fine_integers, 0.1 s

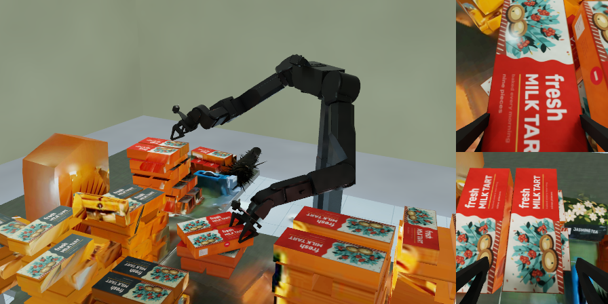R 579 -252 352, 52 -45 -73, -67 -75 -1, 100. L 518 345 130, 71 7 -70, 9 -100 0, 81. Camera 1048 1675 984, -33 -88 -34, -94 35 0
57864,-25233,35154,25244,-9696,10093,9971,51767,34504,12964,-28573,-1253,-12019,8095

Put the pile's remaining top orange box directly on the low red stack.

57499,-25469,33550,25212,-9989,9606,10000,51668,34380,12374,-28723,-1208,-11929,5964
